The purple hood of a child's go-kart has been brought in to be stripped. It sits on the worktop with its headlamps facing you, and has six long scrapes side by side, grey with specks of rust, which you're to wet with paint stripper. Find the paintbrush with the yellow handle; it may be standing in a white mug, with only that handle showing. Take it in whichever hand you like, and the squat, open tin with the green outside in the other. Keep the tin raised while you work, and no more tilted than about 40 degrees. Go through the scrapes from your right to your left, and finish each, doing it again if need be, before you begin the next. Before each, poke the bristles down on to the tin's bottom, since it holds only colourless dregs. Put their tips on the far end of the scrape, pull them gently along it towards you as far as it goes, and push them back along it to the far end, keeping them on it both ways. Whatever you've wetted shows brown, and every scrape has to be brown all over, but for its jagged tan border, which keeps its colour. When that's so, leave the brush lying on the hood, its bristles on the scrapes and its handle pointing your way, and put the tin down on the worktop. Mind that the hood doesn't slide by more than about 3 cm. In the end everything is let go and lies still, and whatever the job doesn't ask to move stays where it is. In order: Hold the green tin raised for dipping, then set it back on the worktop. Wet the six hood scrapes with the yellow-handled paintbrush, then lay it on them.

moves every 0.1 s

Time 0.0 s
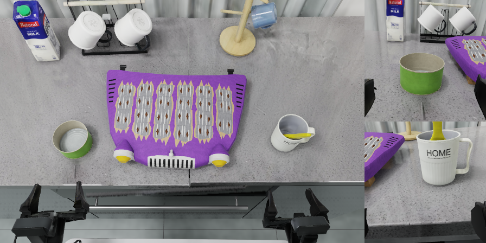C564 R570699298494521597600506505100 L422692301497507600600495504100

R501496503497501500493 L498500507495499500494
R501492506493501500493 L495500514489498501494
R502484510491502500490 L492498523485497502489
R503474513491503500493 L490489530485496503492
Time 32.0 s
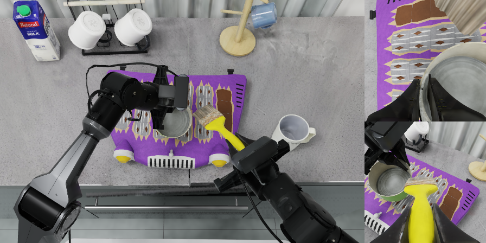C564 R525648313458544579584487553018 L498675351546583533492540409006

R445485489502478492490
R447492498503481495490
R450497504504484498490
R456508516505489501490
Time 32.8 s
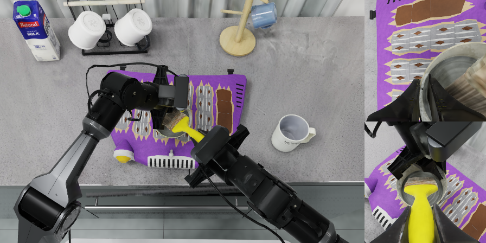C564 R508656319448551569571481568018 L498675351546583533492540409006

R477516519505495506490
R483504510504496506490
R488492503504497506490
R490484497504497506490
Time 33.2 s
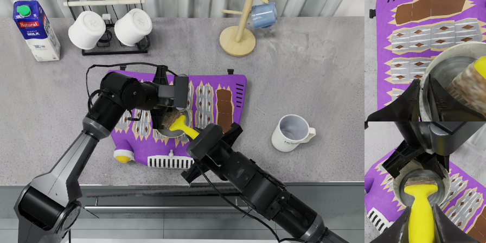C564 R506660322448551569571480568018 L497676351546583533492540409006

R492476493504497506490
R498466485504497505490
R502458477505496505490
R499465482505496506490
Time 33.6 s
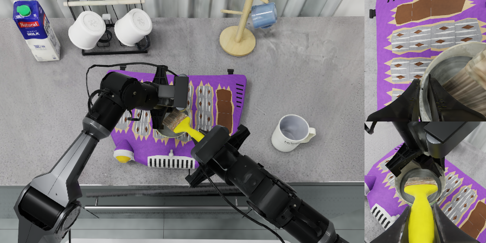C564 R510654317450552569572480567018 L497676351546583533492540409006

R500467482505496506490
R501467481505496505490
R507469490506500506490 L501498499501500499495
R511472502506503507490 L501496499
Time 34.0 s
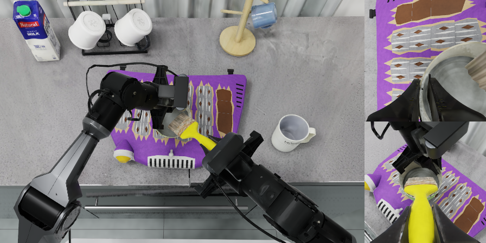C564 R514647312450551570572480566018 L497676351546583533492540409006

R516479514507507510490 L496494500502499498495
R519484521507510512490 L492493502502498498495
R520491526508512513490 L485493504502498497495
R517498529508512513490 L479495507502497498495
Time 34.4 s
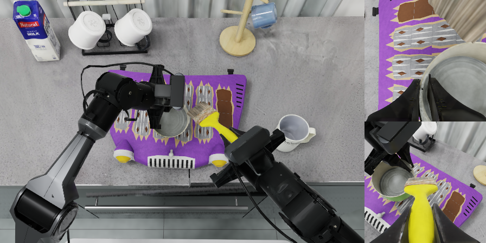C564 R525645316458546578583485554018 L495675352546582534494541409006

R508506532507510513490 L478497508502497498495
R500511534506508513490 L480498507502498499495
R491514534505505512490 L484499505502498498495
R485518534504503511490 L487498504
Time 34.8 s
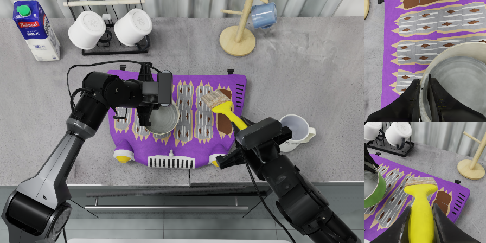C564 R530651326466541585591493540018 L488674354546581535497542409006

R480522535502501510490 L489498504
R479525536501500510490 L490498504501499499495
R479522532501499509490 L491499503
R481524530500499509490 L491500503501498499495
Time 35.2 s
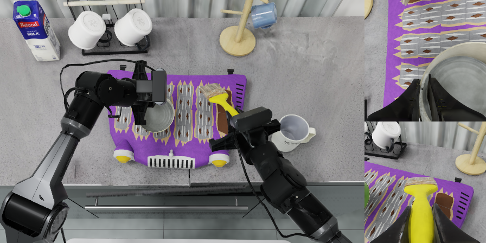C564 R529660336470540586595501532018 L485674355546581537498542409006

R482526530498499510490 L491500502
R483525527498498509490 L491500502
R487531517497497507490 L493499503
R491536507497497505490 L495499502
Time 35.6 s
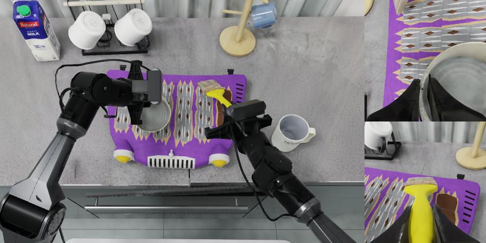C564 R529669344471541587596508528018 L483674355546581537499542409006

R496535500497498503490 L497499502
R499533497497499501490 L498499501
R499523488497498500490
R498515480498498499490
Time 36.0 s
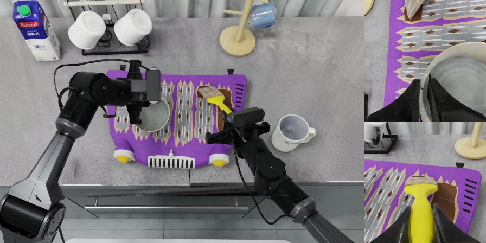C564 R530676343472542586596510527018 L483674355546581537499543409006

R496514468498498498490
R495515459498498497490
R496515459498498497490
R497515458498499497490
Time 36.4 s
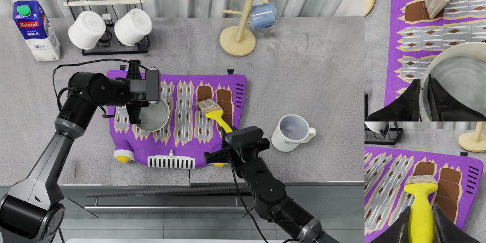C564 R528677331471542586596507529018 L482674355546580538499543410006

R498516457498499496490
R499516461499499495490
R500515461500500495490
R499514460501500495490
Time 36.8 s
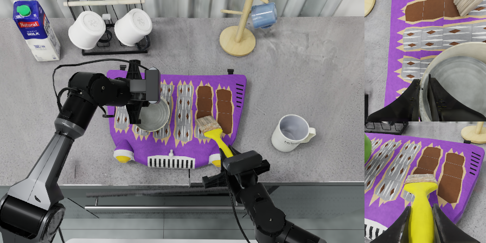C564 R527679317471542586595505530018 L482674355547580538499543410006

R499513463501500495490
R500512464502500495490
R500510462504500495490
R500508475504500495490
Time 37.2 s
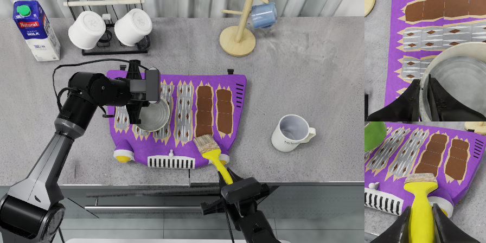C564 R526681304471543585595504531018 L482674355547580538499543410006

R500507497503501495490
R499507515503500495490
R499507530502499495490
R499507540501498495490
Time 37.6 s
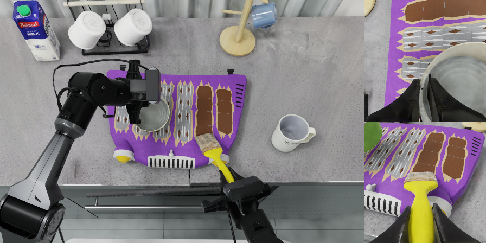C564 R527681308472544585596507528018 L482674355547580538499543410006

R497508537501497494490
R496508538501497495490
R496508541500497496490
R496508537500497497490
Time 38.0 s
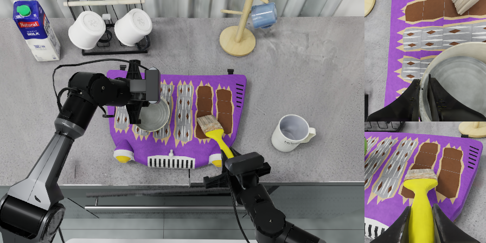C564 R528680320472543586596508527018 L482674355547580538499543410006

R497508538499497497490
R497507540499498498490
R498507536
R499506537499498500490
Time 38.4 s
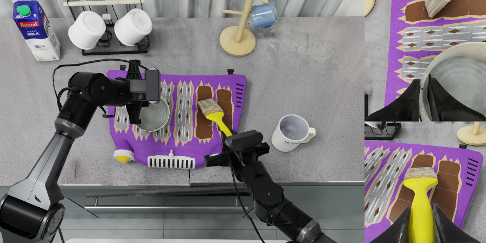C564 R529680333472543586596508527018 L482674355547580538499543410006

R500505538499499501490
R500505534
R497498524 L500501500
R495491516499498501490 L500502500
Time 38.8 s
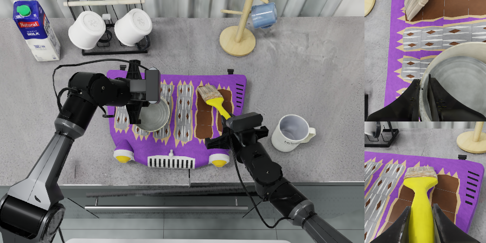C564 R529679343471543586596510528018 L482674355547580538499543410006

R495488512 L500502500499500500495
R496489509500498501490 L500502500
R495492507
R495496505
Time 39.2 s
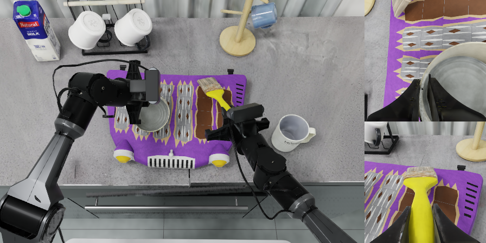C564 R529675346471542586596510527018 L482674355547580538500543410006

R495496502500497501490 L499502500
R496495500501497502490 L499503500499500501495
R495493498501497503490 L499503500
R493491497502496503490 L500504499
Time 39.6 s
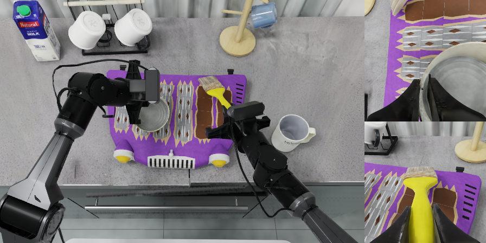C564 R530674347471542586596510527018 L482674355547580538500543410006

R492489496502496503490 L499504499
R492490497502496503490 L499504500
R493491497502496503490 L500503500
R493494497501496503490 L500503500
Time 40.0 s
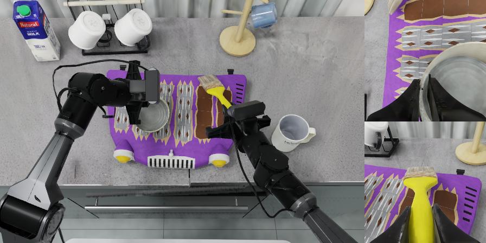C564 R529673347471541586596510528018 L482675355547580537500542409006

R493494497501496503490 L500503500
R493495497501497503490 L500503500
R493495498501497503490 L500502500
R494496498501497502490 L500502500
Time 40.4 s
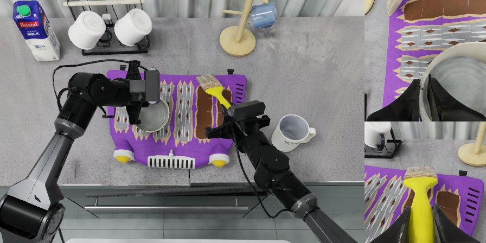C564 R528672346469540586595511529018 L482675355546580537500542409006

R496497498
R498498499
hold
hold
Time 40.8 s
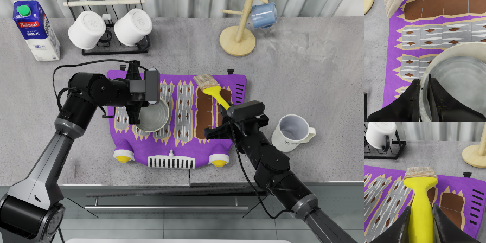C564 R528671346467539586594512531018 L482675355546580537500542409006

hold
R498498493501500496490
R496495486503499492490
R491489477504497489490
R487486471504495489490
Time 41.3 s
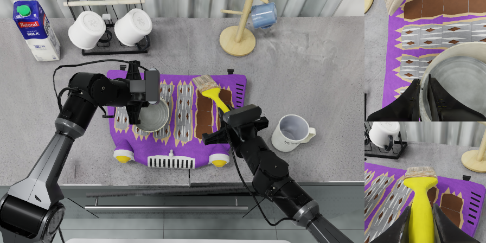C564 R526668341468539586594503534018 L482675356546581537500542409006

R485483469503494489490
R484479469502494490490
R483477470500493490490
R482476470499492490490
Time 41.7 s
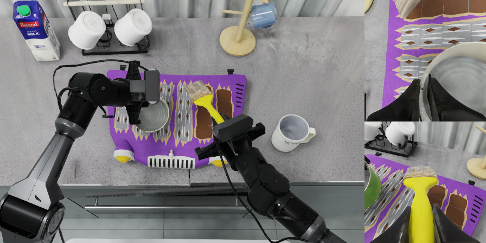C564 R520660331466540585591494540018 L482675355546581537500542409006

R485484478499493491490
R485482479498492490490
R482479477498490489490
R482479478499489489490
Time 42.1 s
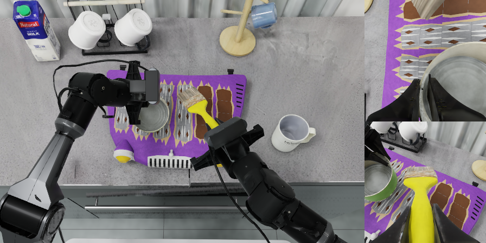C564 R516652324463546581587488547018 L482675355546581537500542409006

R477481480498487488490
R472483482497485487490
R463490485497483486490
R457497488497482487490
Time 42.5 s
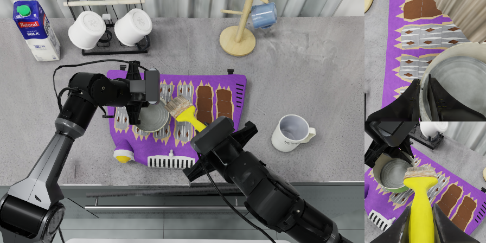C564 R509645317458555572578481560018 L482675355546581537500542409006

R457507498498484489490
R459512506499487492490
R465519515500491496490
R470522522501494499490
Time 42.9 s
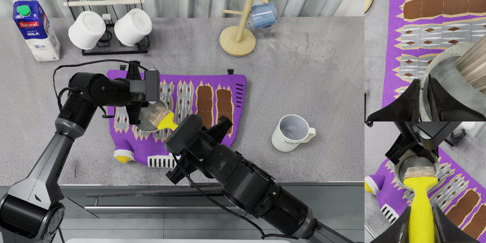C564 R499649318455562564568477570018 L482675355546581537500542409006

R474523526503496502490
R475524527504497503490
R479526523503497502490
R483524519503498502490
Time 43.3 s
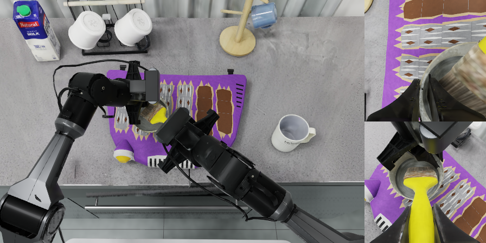C564 R495658326454562564567477570018 L482675355546581537500542409006

R489514511502498502490
R493504504502498502490
R497491497503499502490
R499482492503499503490
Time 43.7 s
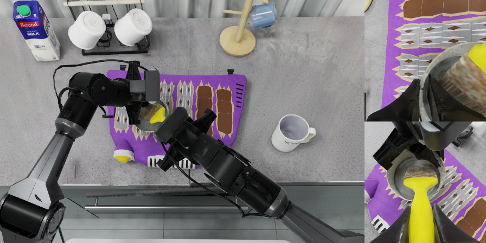C564 R494660327455563564567477570018 L482675356546581537500542409006

R505474484502499502490
R510465477503499502490
R507470481503498502490
R509472481503498502490
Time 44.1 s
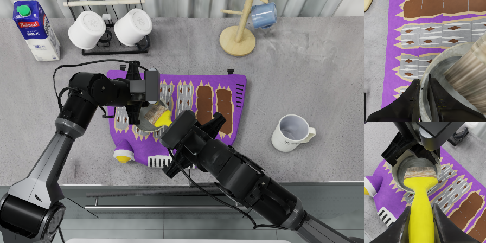C564 R498652321455563564568478570018 L482675356546581537500542409006

R512473481503499501490
R518478491504503502490 L500499499499500501495
R522482504504506504490 L500500499
R526488516505510507490 L494501501499499501495
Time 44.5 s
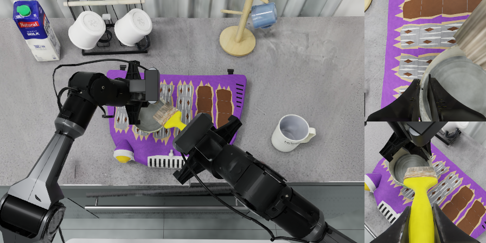C564 R505645317457562566571478567018 L482675355546581537500541409006

R530494522505513509490 L489503503499497502495
R528503526505515510490 L481503505499495503495
R523507530505516511490 L473504507498493503495
R511515533504514510490 L471504508498492503495
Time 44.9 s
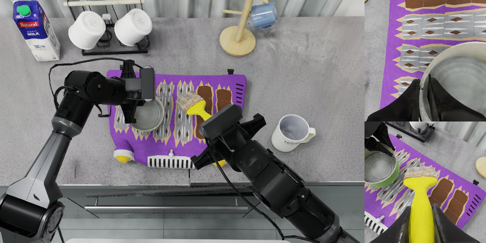C564 R517647324465557574584484552018 L477675357543582537503540408006

R501521535503512510490 L473503507499493503495
R491525537502510509490 L477502505499494502495
R484529538501508508490 L480502504499494502495
R482527534501506507490 L483502503499495502495
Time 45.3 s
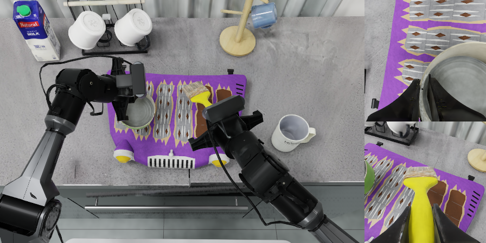C564 R518655334471554579592493539018 L471676359539583539509539408006

R482528533501505507490 L484501502499496502495
R482529533501505507490 L484501502499496502495
R483527529501504506490 L486501502499497502495
R487531520501502504490 L487500502500497502495
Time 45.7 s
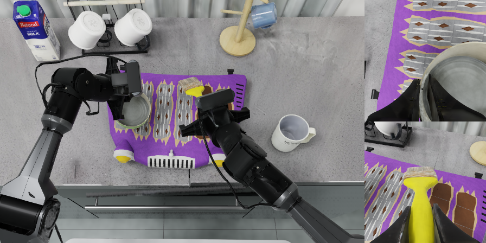C564 R514664343474554580595501531018 L468676360537584540511538408006

R490535512501501502490 L487500502500497502495
R496533503 L488500503500497502495
R500530498501500500490 L488500502500497502495
R500520488501499499490 L490499501
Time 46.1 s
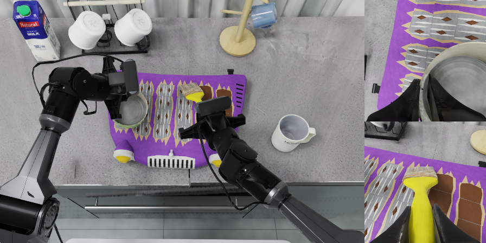C564 R515674345476554581596502527018 L466677360535585540513538408006

R499512481501499497490 L493499501
R498507469501499496490 L494499501
R499508460500499495490 L495499501
R501508460500500495490 L495499501
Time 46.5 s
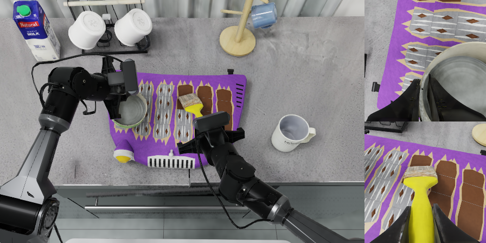C564 R514676335476554580596501528018 L465677360535585540513538408006

R502509460501500494490 L495499501
R503509459501500493490 L495499501
R504509463502500493490 L497499500
R505509463502501493490
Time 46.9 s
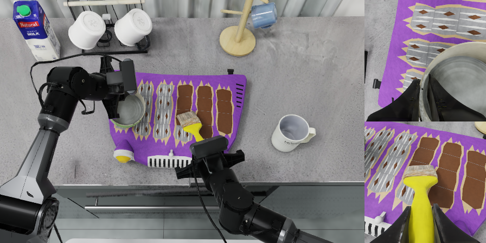C564 R513677321476556580596499529018 L464677360534585540513538409006

R505509462503501492490
R504509466503502492490
R504508466504502493490
R504507465505502493490
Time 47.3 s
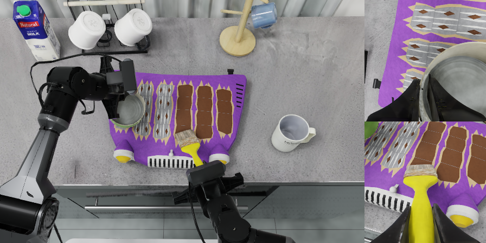C564 R511678307477557579595498530018 L464677360534585541513538409006

R505506477505501494490
R506504499505501494490
R505504518505501494490
R505504531505501495490
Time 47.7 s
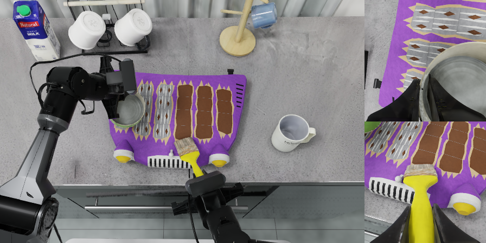C564 R511679304476558578595499530018 L464676360534585541513538409006

R504505538505500494490
R504505542505500494490
R503505543504499494490
R502505545504499495490
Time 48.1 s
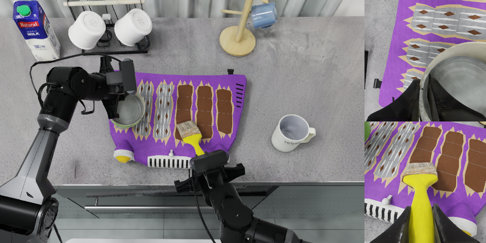C564 R513678316476556579596500529018 L464676360534585541513538409006

R501506547503499496490
R501506540502499496490
R501506541502499497490
R501506542502499498490
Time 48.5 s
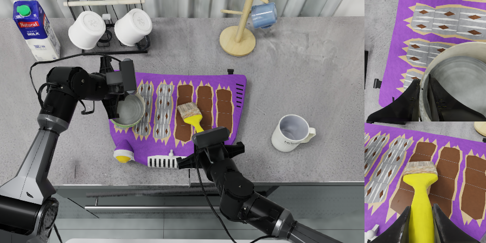C564 R513678330476555580596502528018 L464676360534585541513538409006

R500506538
R501506535501499498490
R501506532501499498490
R501506522
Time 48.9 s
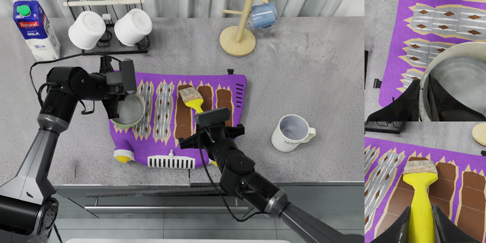C564 R515678341475553581596502527018 L464676360534585541513538409006

R499499516501499499490 L500500501
R497493511 L501499501
R496489510 L501499501501500499495
R496489508500499499490 L501499501
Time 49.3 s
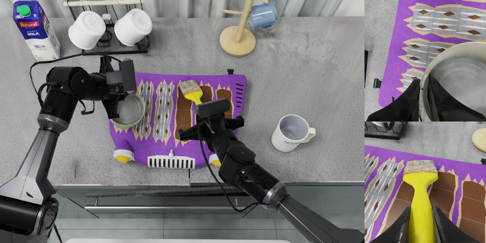C564 R514675345475553581596504528018 L464676360534585541513538409006

R498491507 L501499502
R499496505 L501499502
R498497502501498500490 L501499503
R497496500502498501490 L501498503
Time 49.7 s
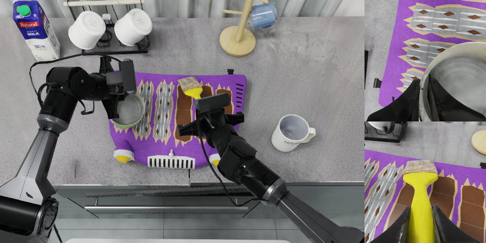C564 R514673346475554581596504527018 L464676360534585541514539409006

R496494499503497502490 L502498503
R494492498503496503490 L502498503501499499495
R494491498503496502490 L502498502
R496493498503497501490 L502499502
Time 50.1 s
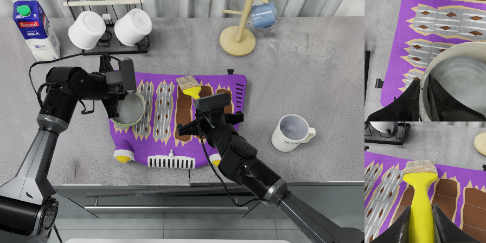C564 R513672346473552581596506528018 L464676361534584542514539409006

R497495498502498501490
R497495499502498501490
R497495499502498501490
R497495499502498501490
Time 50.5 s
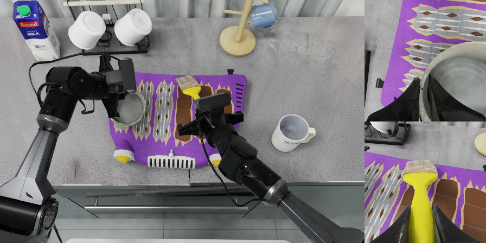C564 R513672346473552581596506529018 L464676361534584542515539409006

R497495499502498501490
R498497499
hold
hold
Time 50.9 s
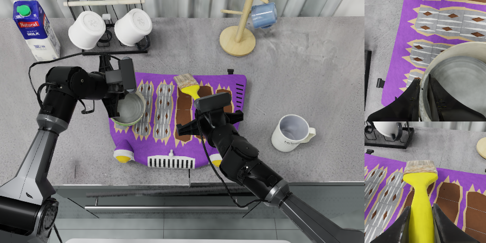C564 R512670346471550581595506530018 L464675361534584542515539409006

hold
R500502500
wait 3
R498496493499498498490
R496490486499496496490
